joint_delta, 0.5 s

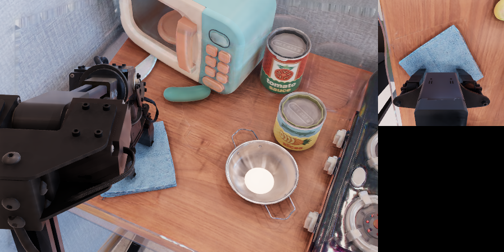R joints 19 17 27 0 45 -71, 283 93 21, 1 0 -100, 100 -2 1, 51. Camera -2 -101 585, 52 21 -83, 37 -93 0

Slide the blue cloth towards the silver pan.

R411480544504481435501
